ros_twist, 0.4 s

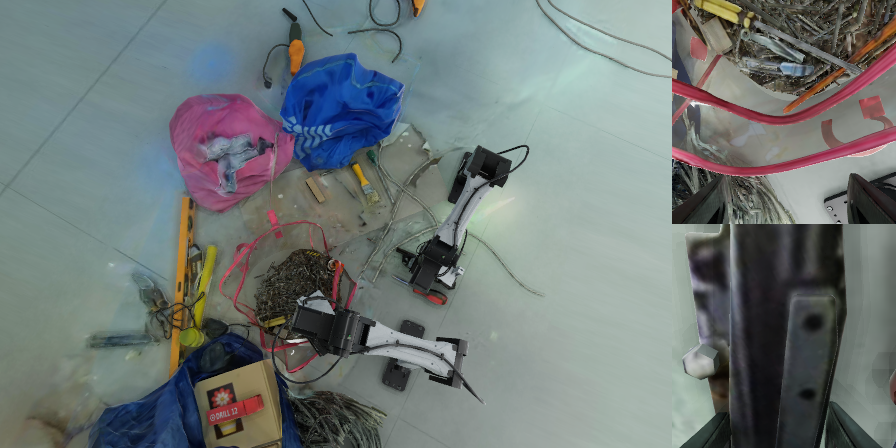R 42 42 23, 1 -3 -100, 10 99 -3, 45. L 234 344 245, 19 3 -98, -48 -87 -12, 62. Camera 195 372 1281, 11 -27 -96, -92 -39 0

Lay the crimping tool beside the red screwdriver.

right_twist: {linear: {x: 0.003, y: -0.001, z: -0.023}, angular: {x: 0.00, y: 0.00, z: 0.04}}
right_gripper: {position: 0.000}
left_twist: {linear: {x: 0.000, y: 0.000, z: 0.000}, angular: {x: 0.00, y: 0.00, z: 0.00}}
left_gripper: {position: 0.062}
